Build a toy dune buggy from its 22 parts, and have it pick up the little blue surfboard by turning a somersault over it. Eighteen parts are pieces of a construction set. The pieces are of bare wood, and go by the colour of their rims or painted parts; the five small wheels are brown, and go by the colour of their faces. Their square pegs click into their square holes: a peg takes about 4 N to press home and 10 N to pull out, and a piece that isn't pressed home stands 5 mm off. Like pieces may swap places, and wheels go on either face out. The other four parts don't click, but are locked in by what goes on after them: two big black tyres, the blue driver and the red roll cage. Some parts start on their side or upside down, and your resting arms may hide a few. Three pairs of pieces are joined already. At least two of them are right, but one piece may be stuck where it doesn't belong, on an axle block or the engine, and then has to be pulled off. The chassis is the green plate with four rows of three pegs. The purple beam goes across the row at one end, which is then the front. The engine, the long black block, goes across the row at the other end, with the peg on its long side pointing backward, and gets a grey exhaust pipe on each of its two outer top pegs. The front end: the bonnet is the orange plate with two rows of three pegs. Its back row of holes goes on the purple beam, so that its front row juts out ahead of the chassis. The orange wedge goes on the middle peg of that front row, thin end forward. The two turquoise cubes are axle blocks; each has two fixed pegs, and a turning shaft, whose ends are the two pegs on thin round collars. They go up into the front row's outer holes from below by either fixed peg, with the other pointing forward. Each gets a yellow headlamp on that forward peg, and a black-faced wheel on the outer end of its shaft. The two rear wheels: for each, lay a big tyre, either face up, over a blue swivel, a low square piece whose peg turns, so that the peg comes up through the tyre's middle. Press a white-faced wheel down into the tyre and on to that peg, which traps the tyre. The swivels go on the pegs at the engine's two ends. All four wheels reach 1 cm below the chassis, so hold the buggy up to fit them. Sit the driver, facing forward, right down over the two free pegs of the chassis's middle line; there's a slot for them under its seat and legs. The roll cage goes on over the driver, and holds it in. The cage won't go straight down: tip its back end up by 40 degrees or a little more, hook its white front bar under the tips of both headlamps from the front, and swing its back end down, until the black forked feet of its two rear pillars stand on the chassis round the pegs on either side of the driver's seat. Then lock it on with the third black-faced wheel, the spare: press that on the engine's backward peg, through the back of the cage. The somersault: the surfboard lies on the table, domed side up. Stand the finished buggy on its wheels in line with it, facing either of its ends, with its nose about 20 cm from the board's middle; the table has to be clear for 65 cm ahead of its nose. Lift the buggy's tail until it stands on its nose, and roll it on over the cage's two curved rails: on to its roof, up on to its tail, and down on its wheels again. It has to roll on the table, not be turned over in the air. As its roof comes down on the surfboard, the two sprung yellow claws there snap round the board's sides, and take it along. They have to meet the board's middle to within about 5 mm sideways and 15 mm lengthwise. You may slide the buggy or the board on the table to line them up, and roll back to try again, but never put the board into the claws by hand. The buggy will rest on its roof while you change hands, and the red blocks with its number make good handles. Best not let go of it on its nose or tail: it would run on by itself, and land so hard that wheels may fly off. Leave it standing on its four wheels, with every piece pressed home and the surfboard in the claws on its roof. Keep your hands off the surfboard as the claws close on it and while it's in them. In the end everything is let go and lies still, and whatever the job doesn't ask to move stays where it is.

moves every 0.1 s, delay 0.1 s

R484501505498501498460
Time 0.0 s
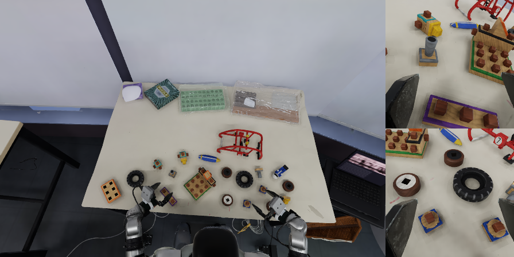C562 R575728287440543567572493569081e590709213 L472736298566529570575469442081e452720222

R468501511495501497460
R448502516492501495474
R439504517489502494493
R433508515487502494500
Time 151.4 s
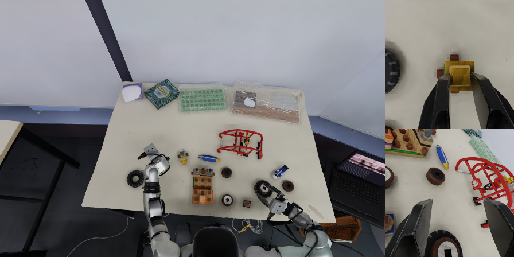C562 R575719294433531568545444569050e598674239 L457734330472586542580496560019e464703271

L499505498
L500504498
L500504498
L500503499
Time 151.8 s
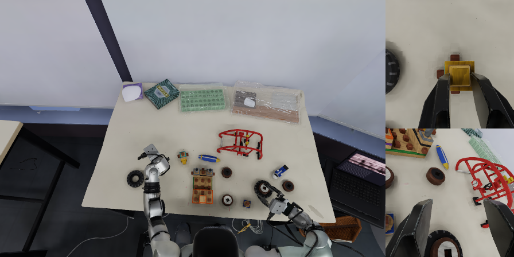C562 R575719294433531568545444569050e598674239 L456735330472586542580497560019e464703271

L500503499
hold
hold
hold
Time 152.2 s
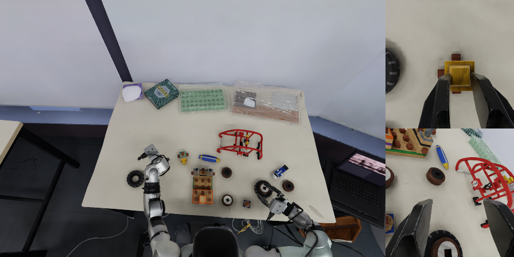C562 R575719294433531568545444569050e598674239 L456736330472587541580497560019e464703270

hold
L500501499
L500502498499501500490
L500502498
L501501499
hold
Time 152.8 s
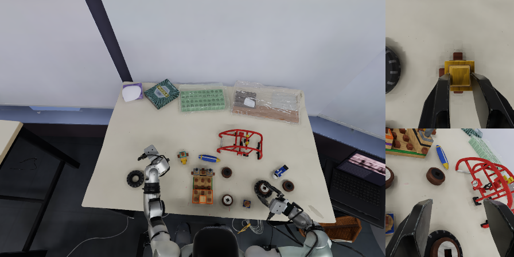C562 R575719294433531568545444569050e598674239 L456737329472587541580498560019e464704270

hold
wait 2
L501498500
L501497500
L500499500
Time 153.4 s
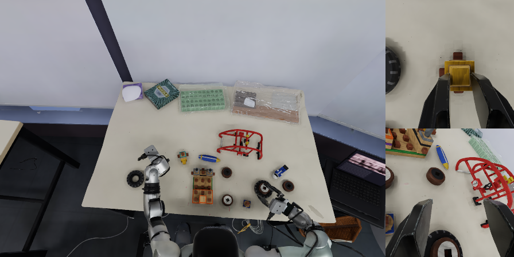C562 R575719294433531568545444569050e598674239 L456736329472587541580498560019e464704270

L501500500
L500501500
L500502500
L500502500
L500503500
L500504500
L501505500
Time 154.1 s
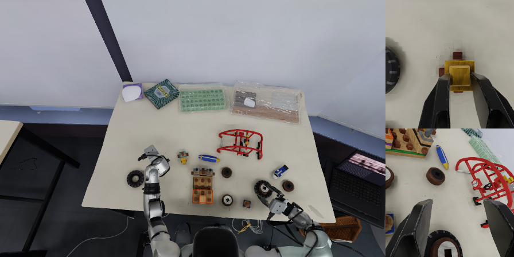C562 R575719294433531568545444569050e598674239 L456737329472587541580497560019e464704270

L501506500
L501507499
L501507498
L500503499
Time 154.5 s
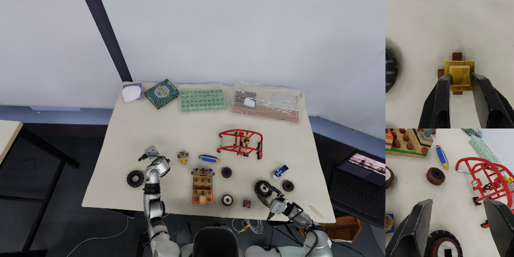C562 R575719294433531568545444569050e598674239 L457738329472587541580497559019e464704270

hold
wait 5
L500506500499500499490
L500511500
L501512498498501499490
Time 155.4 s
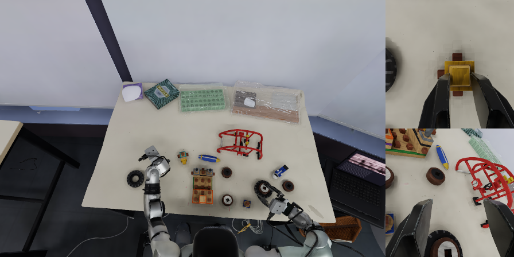C562 R575719294433531568545444569050e598674239 L456739330472587541580497560019e464705270

L502512496497501499490
L502513494496501499490
L502515493495501499490
L503513493496502499490
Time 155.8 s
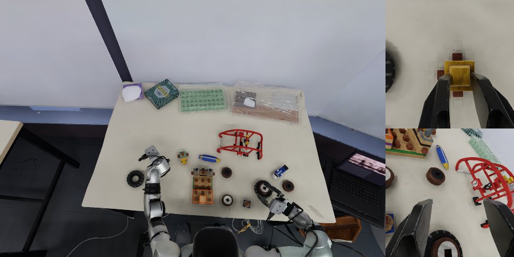C562 R575719294433531568545444569050e598674239 L456739330472586542580497560019e464704270

L503513493496501499490
L502507497498501499490
L500502499499500499490
L501503499
L501504499
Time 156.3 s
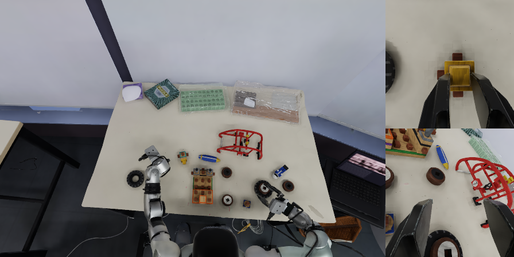C562 R575719294433531568545444569050e598674239 L456739330472587541580497560019e464704270

L501504498
L501504498
L501504498
L501504498
L501504498
L501504498
L500504498
L500503499
L501504498
L501504498
L501503498
L501504498499500500518
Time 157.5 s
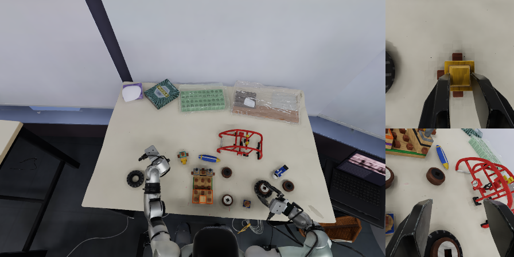C562 R575719294433531568545444569050e598674239 L456739330472587541580497560019e464704270

L500503499499500500518
L500502499500500500513
hold
L500496502
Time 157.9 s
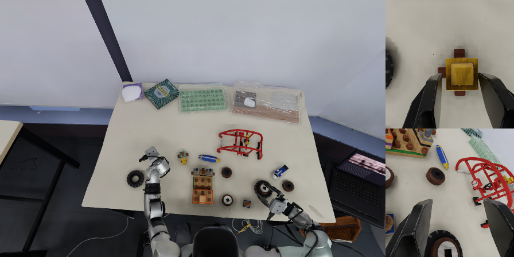C562 R575719294433531568545444569050e598674239 L456742329473588539580498560035e464705270

L500493504
L500494503
L502480499501501500500
L504466495500502500500
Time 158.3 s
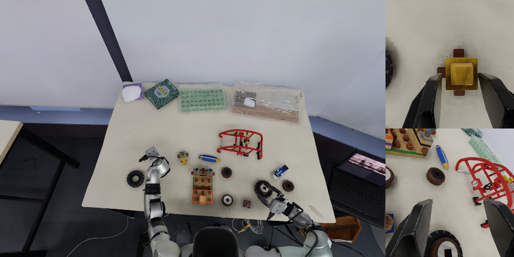C562 R575719294433531568545444569050e598674239 L457741329473587541581497559035e464705269

L493467482494512498500
L479477472489521496500
L463493462486526496500
L461505458484529495500
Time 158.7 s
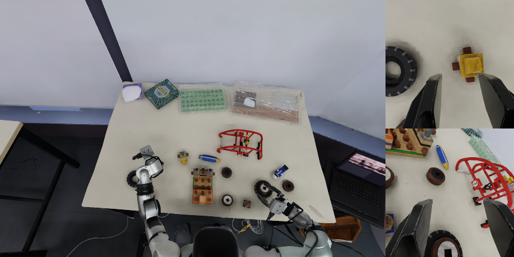C562 R575719294433531568545444569050e598674239 L451730324479590538588500547035e459699269

L467512463486526494500
L469516465485520497500
L481523476487513499500
L485523485491507501500
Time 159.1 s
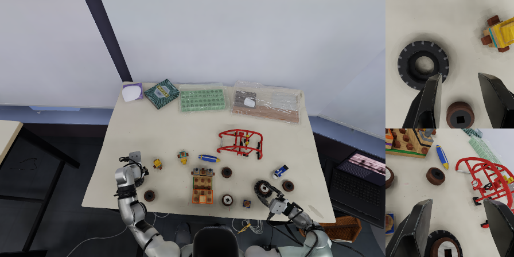C562 R575719294433531568545444569050e598674239 L440732313496596528598499518035e450687264

L494516494496503500500
L494507496
L495503497
L495502497
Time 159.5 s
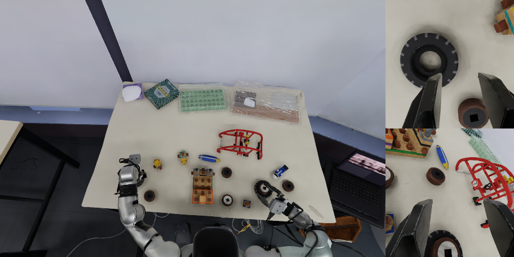C562 R575719294433531568545444569050e598674239 L439736312498597526599499514035e450686264

L496501498
L496501497
L497501498
L498501499
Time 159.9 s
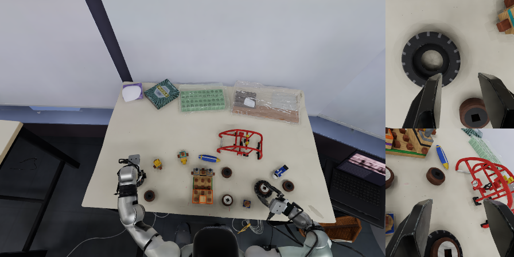C562 R575719294433531568545444569050e598674239 L439736312497597525599499515035e449687264

hold
hold
hold
hold
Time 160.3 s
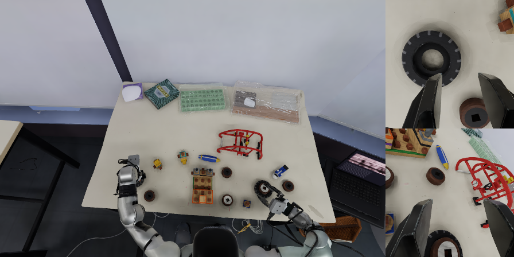C562 R575719294433531568545444569050e598674239 L439736311498597525599498516035e450687264

L498509501500498501493
L497517503500495501493
L498514503500496501495
L500512504501496500500
L499513503500497500500
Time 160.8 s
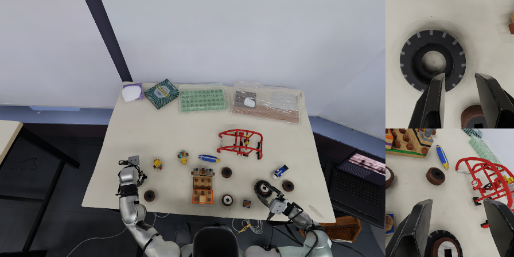C562 R575719294433531568545444569050e598674239 L437741312495597525598500520029e450689265

L501515504500497500500
L501510502
L501508502
L501507502
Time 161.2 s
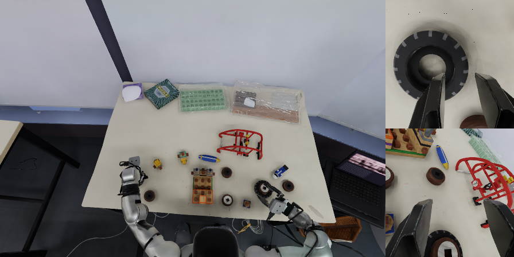C562 R575719294433531568545444569050e598674239 L437745312494597524597500523029e451691265

L501508503
L502510501
L502510502
L502509502
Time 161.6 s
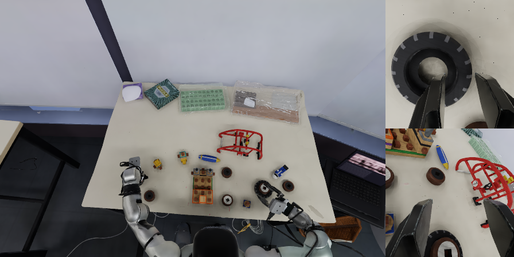C562 R575719294433531568545444569050e598674239 L437747313493597525597501524029e452692266

L502506501
L502502501
L503500501
L503500501
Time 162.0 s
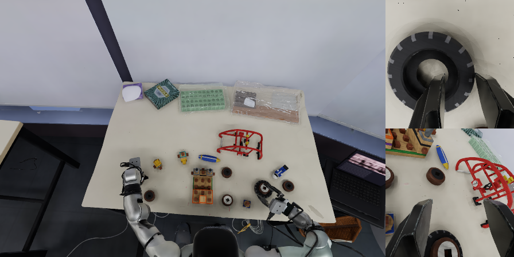C562 R575719294433531568545444569050e598674239 L437749313493597524597501524029e453692266

L503500501
L503500502
L502500501
hold
hold
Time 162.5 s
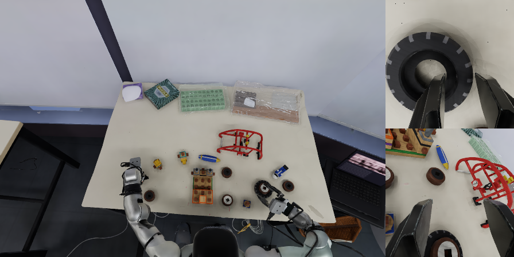C562 R575719294433531568545444569050e598674239 L437749313494597524597501523029e453692266

hold
R484499504497495504491 L501500501500500500478
R468498507493490509491 L501500501500500500478
R450496512489485514494 L501483500502501498489
R443496513486482517500 L501466500503503496492
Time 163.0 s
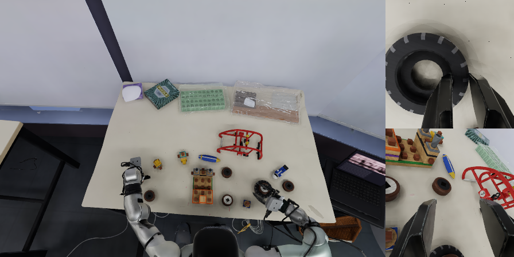C562 R568719295426529560542450576042e597675242 L437749313494597525597500523016e452692266

R439495515484481518500 L514459498510510488492
R439493516484481518500 L528465495516517480492
R439490517486481519500 L543471492520521476490
R439489519486481519500e474527532 L555469498524523473490
